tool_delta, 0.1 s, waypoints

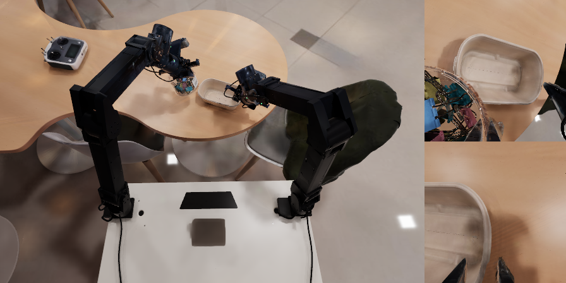R 106 774 587, -10 84 54, 89 31 -32, 24. L -90 676 622, 53 80 29, 85 -47 -24, 4. Camera 849, -2 89 46, 100 2 0

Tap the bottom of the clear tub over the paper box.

R501499481499500502501 L502504494499501500496
